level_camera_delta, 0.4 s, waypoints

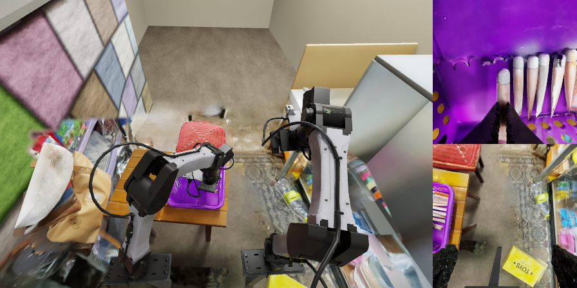R 236 503 413, -2 90 43, 100 1 4, 94. L -27 775 402, -8 100 1, 22 1 98, 8. Camera 810, 1 76 64, 100 -1 0

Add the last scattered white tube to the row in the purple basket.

R500500500 L485503499502500507494
